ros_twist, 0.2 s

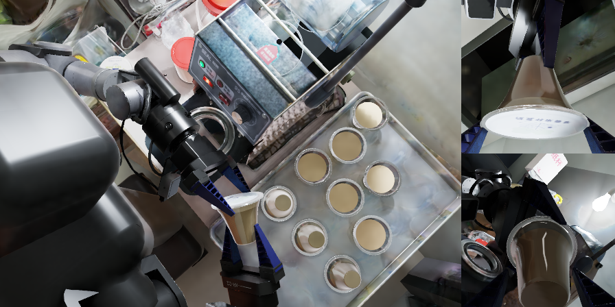R 186 -229 306, 44 86 25, 52 -47 71, 69. L 213 -190 318, -2 -100 0, 50 -1 -87, 95. Camera 191 -191 951, 11 13 -99, 76 -65 0

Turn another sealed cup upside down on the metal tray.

right_twist: {linear: {x: 0.001, y: 0.004, z: -0.001}, angular: {x: 0.01, y: 0.02, z: 0.01}}
right_gripper: {position: 0.061}
left_twist: {linear: {x: 0.000, y: 0.000, z: 0.000}, angular: {x: 0.00, y: 0.00, z: 0.00}}
left_gripper: {position: 0.092}
